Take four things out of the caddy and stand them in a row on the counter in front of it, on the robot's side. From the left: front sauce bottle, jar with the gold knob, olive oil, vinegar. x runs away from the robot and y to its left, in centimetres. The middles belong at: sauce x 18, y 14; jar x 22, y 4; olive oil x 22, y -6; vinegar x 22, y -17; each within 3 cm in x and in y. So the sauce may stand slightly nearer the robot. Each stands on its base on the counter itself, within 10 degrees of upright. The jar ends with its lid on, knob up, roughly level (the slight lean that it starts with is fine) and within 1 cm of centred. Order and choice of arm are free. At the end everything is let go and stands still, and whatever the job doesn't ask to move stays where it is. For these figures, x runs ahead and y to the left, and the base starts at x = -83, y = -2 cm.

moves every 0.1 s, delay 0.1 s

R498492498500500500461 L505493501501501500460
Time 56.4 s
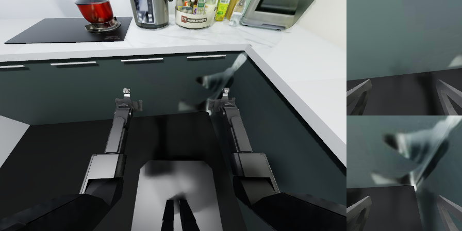C560 R572627352506550586599488500099e580607233 L433627351487550586598517504099e430607232

R498486495500500501461 L509488502501501499460
R492469492502499501475 L517477505502503499465
R488458488502498501500 L524470507503504498485
R484448484502498502500 L531460510506505497500
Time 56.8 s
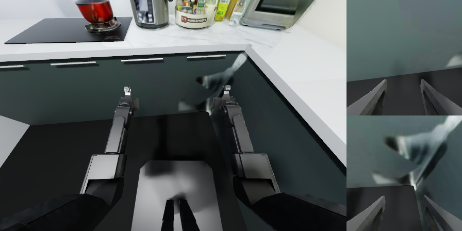C560 R571620350506551586599488500058e579607233 L436623351490550586599517502050e431607233

R482444482503498503500 L534455511506506497500
R479439483504497504500 L535454511506506497500
R478440482503497504500 L534453512507506496500
R478439484504497503500 L535454511506506496500
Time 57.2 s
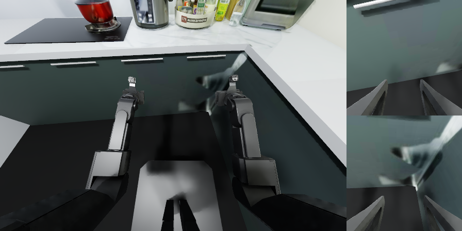C560 R566601344503552585599490502059e578607233 L449608354498545590599514495049e435607237

R476436486505496503500 L535456510505506497500
R476432488506496504500 L535455510506506496500
R478432486506497504500 L535455510506506496500
R477435485505497504500 L534456509505506496500
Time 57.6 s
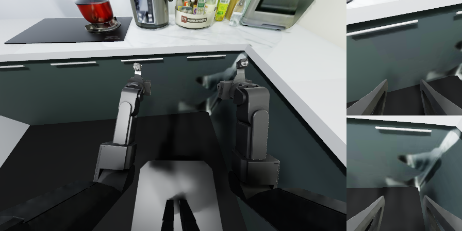C560 R559580337499552586600493505059e576607239 L463592358508539592599510488049e439606245

R477436485505496503500 L535455509505506497500
R478448485505496503500 L535455509506506497500
R486457491505497502500 L522471506504504498500
R486474489504498502500 L520473506503503498500e504488516
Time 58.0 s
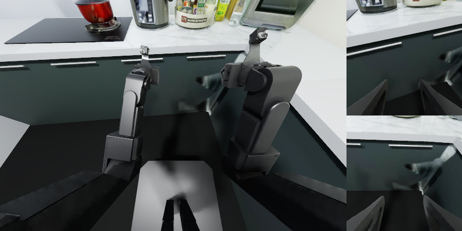C560 R552559332494548587600496509059e572604252 L476576361517532593598507480049e445604254

R491484492501499501500e522484507 L511484503e498487509
R493485495e523483505 L508485503
R501488499500498496500 L499496501
R500485499
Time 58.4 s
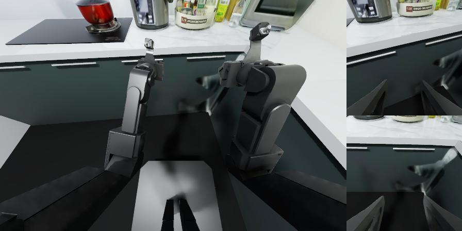C560 R547555333493547588600497510059e575600257 L480569365520529594597507478049e445600260

R499485499 L498503500e493488495
R498485499 L498506500e492488495
R498485499 L497505500
R492484493502498502500 L510486503500502498500
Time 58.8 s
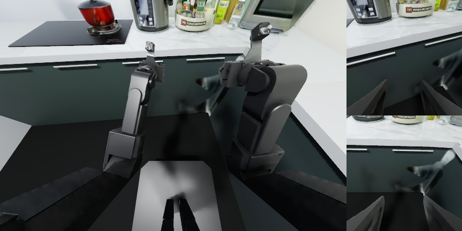C560 R551557330494547588600497508059e579602254 L484574363521529593597507476049e446603259

R492487493501498501500e525480506 L512485503500502498500
R495489495e525480505 L507487503
R502490498500499496500 L502495502e495487500
R499487499 L501497501e493486499
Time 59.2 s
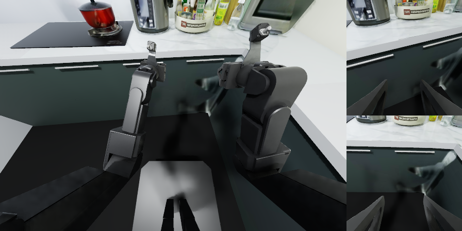C560 R549558329492547588599498510059e584601255 L486575363522528593597506475049e447604259

R497486499 L501498501
R498487499 L496499501
R498486499 L497501500
R491484493502498502500 L511486503501502499500
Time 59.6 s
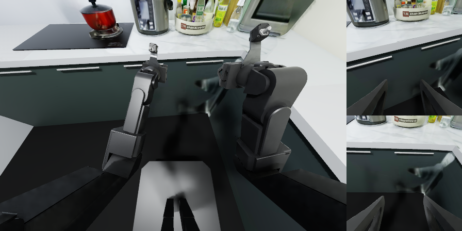C560 R549557329492547588599497511059e585599256 L486576363522528593597505475049e446602258

R491487493501498502500e523478509 L511486504
R494491495500498500500e522478507 L508488504
R502491499500499495500 L503495502e496487500
R501489499 L502497501e495487499
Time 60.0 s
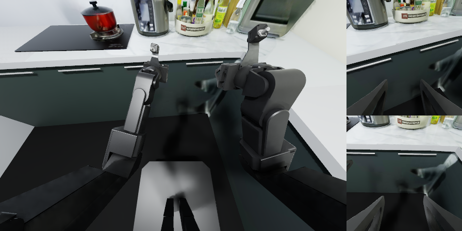C560 R547555327491546588599499511059e589595257 L489574364525527593596505473049e445600260

R500488499 L502497500
R500488499 L498498500
R500488499
R500489499 L498502500
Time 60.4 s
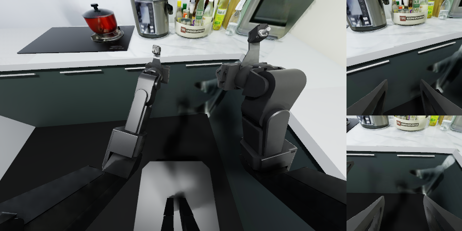C560 R541554330491546588599499511059e584594260 L484574367525526593596505473049e440599262

R493488493501499501500 L513485503501502499500
R492490493 L513485504501502499500
R494493494499498500500e501489497 L508488503e497485505
R497492496e502487497 L503490503e495485502
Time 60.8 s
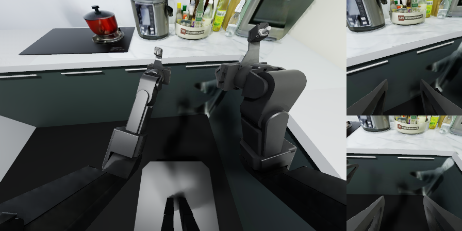C560 R543552326490544589599498511059e587593258 L489574364526527593596505472049e443598259

R498492497 L503493501
R499491497 L499495502
R499491497 L498496501
R499490497 L498498501
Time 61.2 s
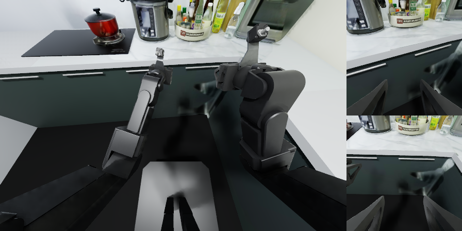C560 R545553326490544589599499512059e590594258 L493576365527525593596504471049e446599259

R492489491500498502500 L512483503502503499500
R492491491499499502500 L513485503501503499500
R494494493 L508487503
R496494496 L503491502
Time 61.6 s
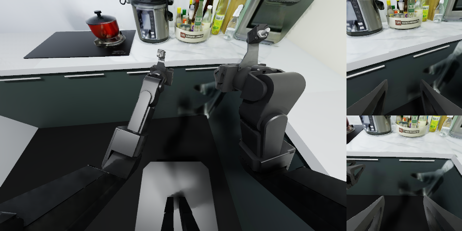C560 R548551328489544589599499513059e593592261 L498576368528525593595504471049e450597262

R497491497 L503492501
R497491497 L503495501e495486500
R498491497 L502496501e495486500
R498491497 L503496500
